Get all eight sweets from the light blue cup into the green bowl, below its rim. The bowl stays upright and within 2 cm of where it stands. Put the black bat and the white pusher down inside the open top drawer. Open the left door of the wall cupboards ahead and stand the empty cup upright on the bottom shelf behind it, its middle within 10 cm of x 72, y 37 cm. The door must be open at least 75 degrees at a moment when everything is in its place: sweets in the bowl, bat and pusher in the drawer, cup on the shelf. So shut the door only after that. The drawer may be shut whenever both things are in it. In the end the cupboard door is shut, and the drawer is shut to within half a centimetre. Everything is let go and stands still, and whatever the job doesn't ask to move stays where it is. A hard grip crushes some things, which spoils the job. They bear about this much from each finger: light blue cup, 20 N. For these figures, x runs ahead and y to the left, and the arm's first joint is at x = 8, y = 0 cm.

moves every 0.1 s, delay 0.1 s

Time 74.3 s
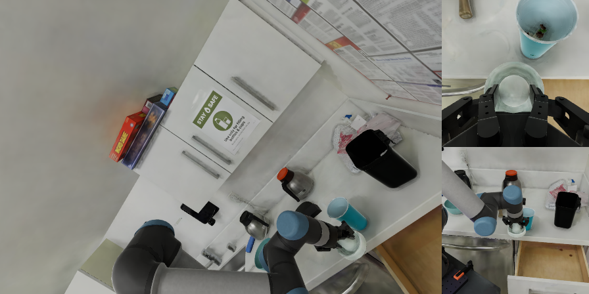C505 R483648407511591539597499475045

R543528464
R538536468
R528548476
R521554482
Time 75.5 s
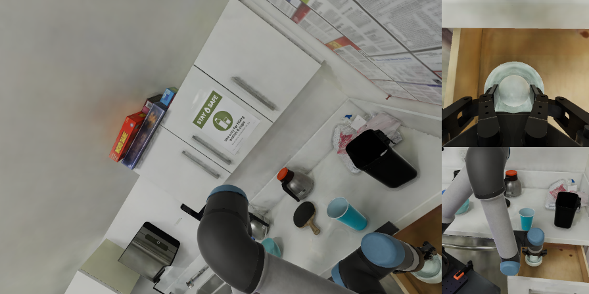C505 R504694394511591540597499475045

R502518517
R501516513
R500511507
R500509504
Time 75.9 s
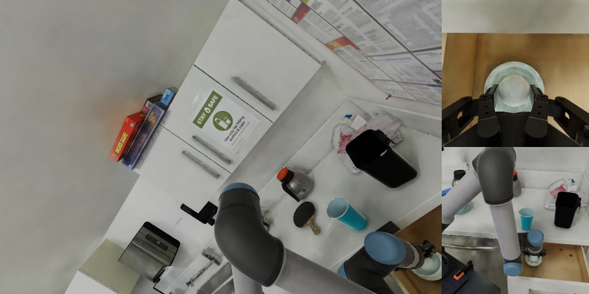C505 R506701400511591540597500475045

R499505502
R499504502
R499502502500500501517
R499501501500500501517
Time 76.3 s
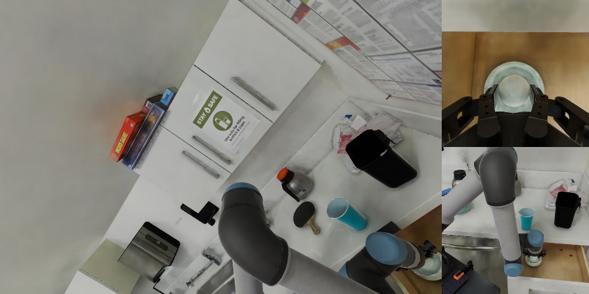C505 R506702400511591540597500475045

R498501501500500501517
R499501501500500500513
hold
hold
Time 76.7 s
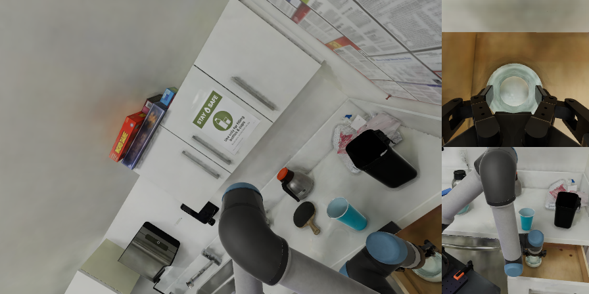C505 R506702400510591540597500475062

hold
hold
R498491497
R497483493
R495467489
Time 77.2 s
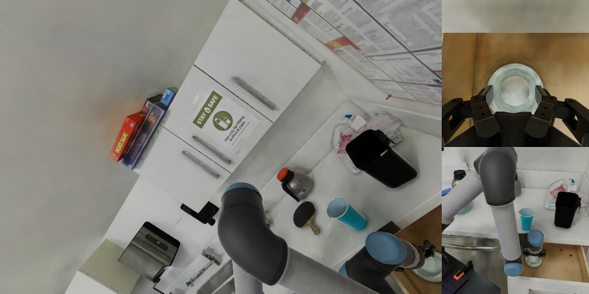C505 R505701400510591540597500475062

R495458487
R491444489
R488438491499500500500
R481433498498499500490
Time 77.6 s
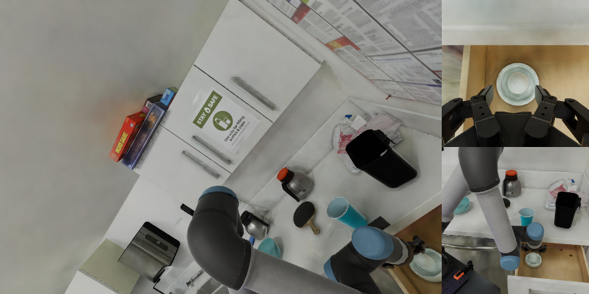C505 R502685396510591540597501475062

R478433503497499500490
R472434511496498500491
R469436516496498500500
R466439521495498501500
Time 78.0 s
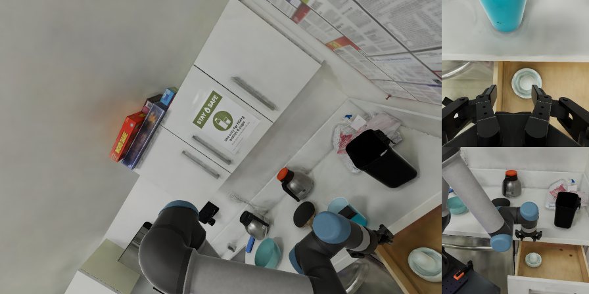C505 R494661398508593536597500477052

R466441523495498501500
R468451531494497501500
R471460537494496500500
R477475550492496501500
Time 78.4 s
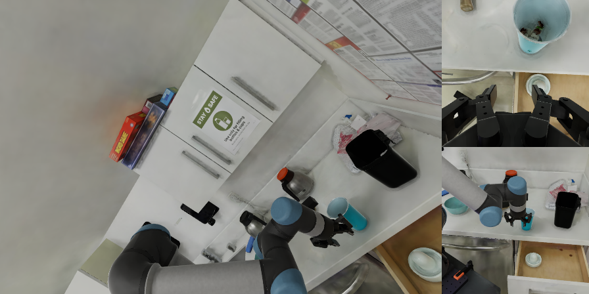C505 R482641408506595530598500480052

R482484558491495501500
R486495567489495501500
R487500570489495501500
R487503572489495501500
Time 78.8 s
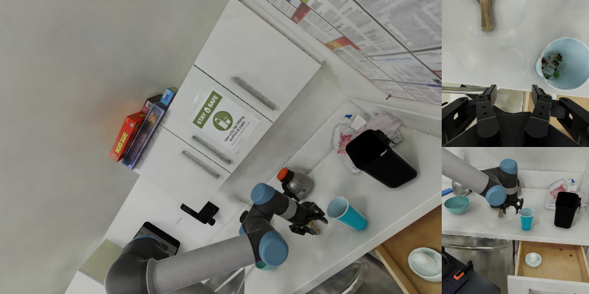C505 R475636430503598519599500486052

R487503572489494501500
R487507567490495501500
R487511563491496501500
R487520552494497501500
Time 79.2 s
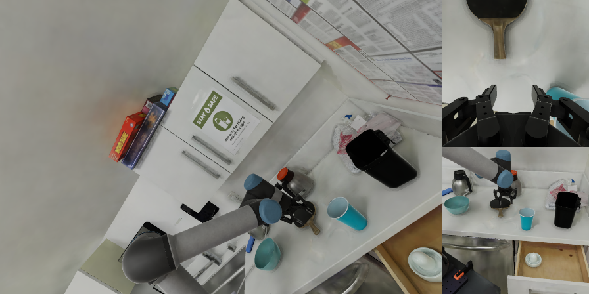C505 R470638456501600506600500493052

R486526546495497500500
R487533534
R487535528
R490532520
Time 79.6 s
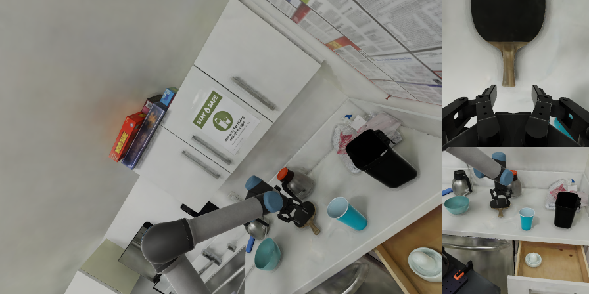C505 R465648472500600500600500496052

R491528517
R495515509
R498506504
hold
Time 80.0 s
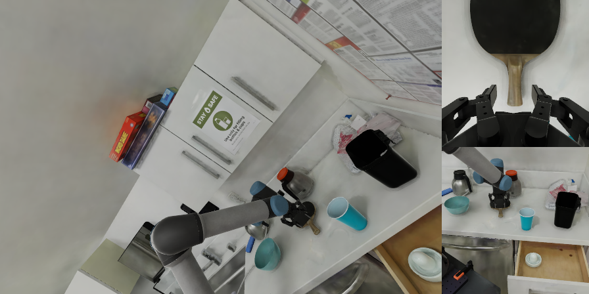C505 R462656477500600500600500496052

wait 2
R501504501
R501509501
R500515501
R499518501
R499520501
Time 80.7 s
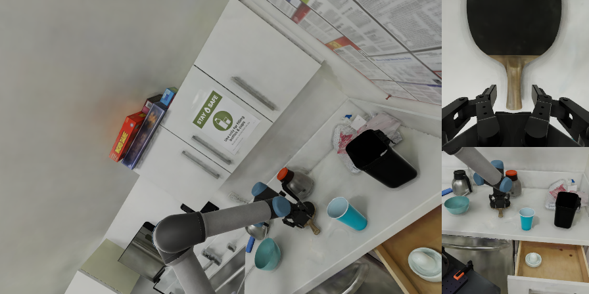C505 R463660477500600500600500496052

R499521500
R499518500
R499516499
R499511499
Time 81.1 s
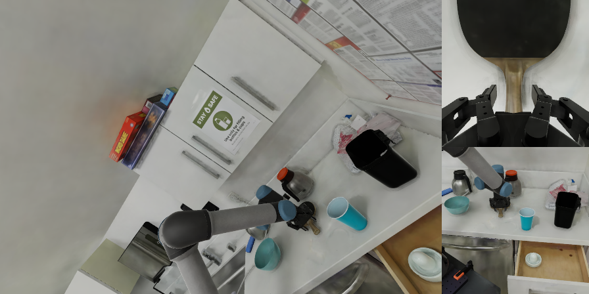C505 R463666478501600500600499496052

R499508499
R499504499
R499502499
R499501499500500501460
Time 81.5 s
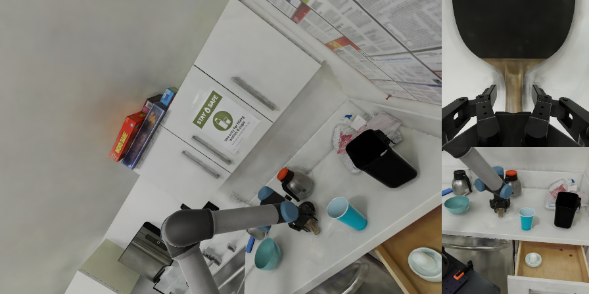C505 R463668478501600500600500496052

R499500499500500501460
R499499499500500500460
R500498499500500500464
R500497500500500500465
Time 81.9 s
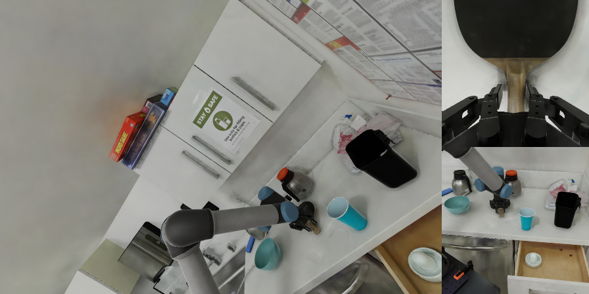C505 R462668477500600500600500496035

R501495500500500500465
R498494498500500500465
R496493495
R491492491
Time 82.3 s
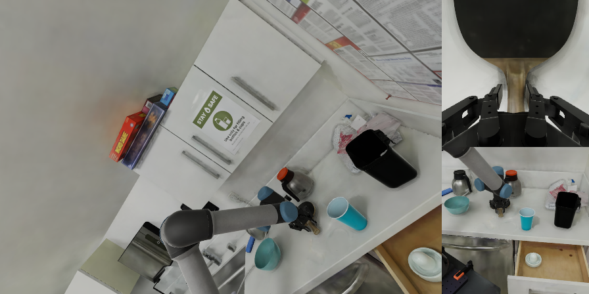C505 R462668477500600500600500496035

R490491489
R488489487
R488489487
R489486488
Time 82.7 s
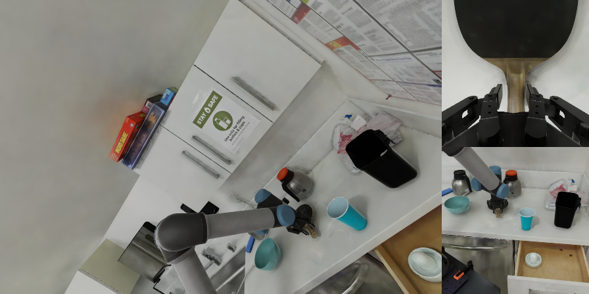C505 R457665472499600499600501496035

R491485489
R493480490
R494477490
R495473489
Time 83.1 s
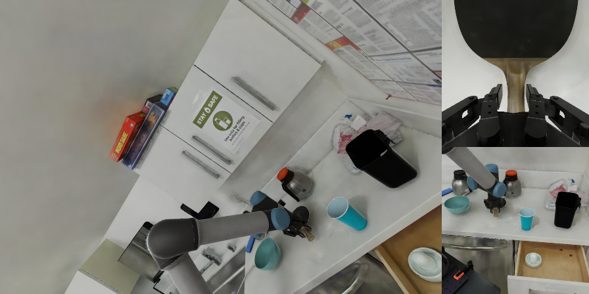C505 R453660468499600499600500496035

R495472487
R496474486
R497477487
R499487492
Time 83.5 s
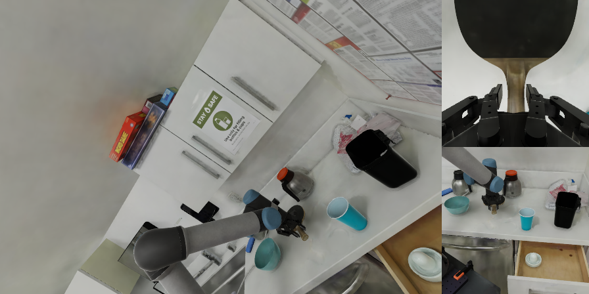C505 R451651464500600500600500496035

R500494497
hold
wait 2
R503492490
R504485481500501500490
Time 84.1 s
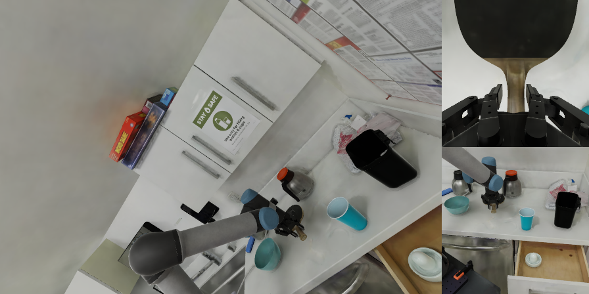C505 R451649462500600500600500496035

R507477470
R507475466500502500490
R509470459500503500490
R510468456500504500490
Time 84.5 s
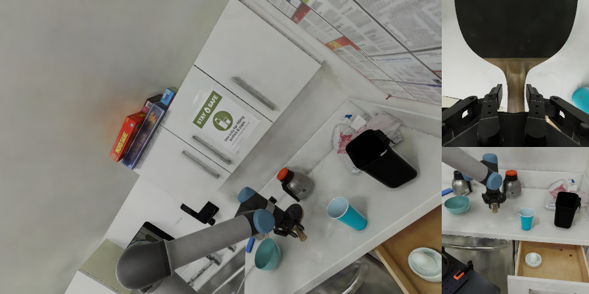C505 R453641452499600500600501494035

R515468455500508499490
R519470457500511499490
R526473459500518500490
R530474461500523500490
